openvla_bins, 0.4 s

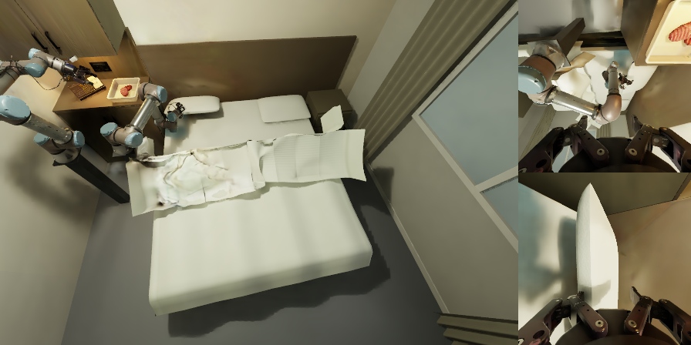R -807 -666 2123, 0 -52 85, -2 -85 -52, 87. L -1174 -662 1457, 75 24 61, -14 -85 51, 88. Camera 1695, 4 -51 -86

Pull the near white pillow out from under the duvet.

141 125 133 128 128 128 254 128 128 128 128 128 128 255
